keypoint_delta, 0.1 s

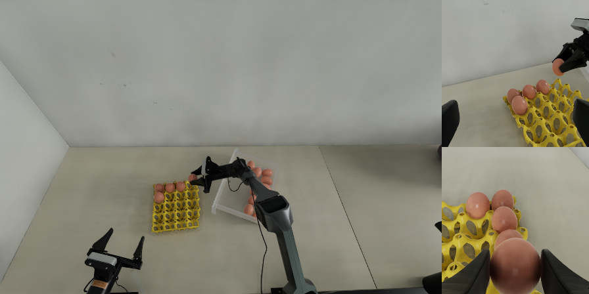R -96 857 510, -90 43 2, 3 1 100, 41. L -287 753 223, 18 12 98, 97 13 -19, 99. Camera 968, 2 78 63, 100 -3 0

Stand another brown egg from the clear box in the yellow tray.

R496509499500500505500500496 L500500500505500499496499501
